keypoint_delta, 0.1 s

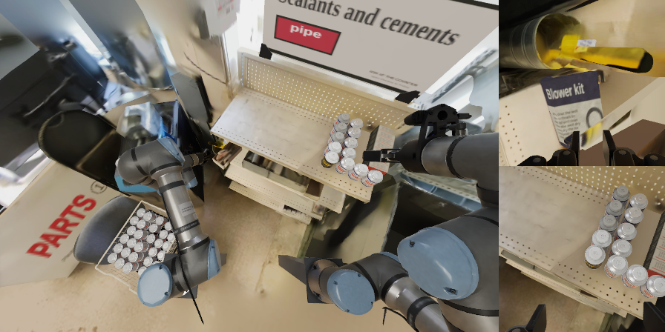R 368 466 239, 1 88 47, 100 0 0, 88. L -290 1145 599, 44 70 56, 43 -71 55, 25. Camera 874, -1 91 41, 100 1 0

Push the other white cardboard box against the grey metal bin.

L553508517495497507494503500
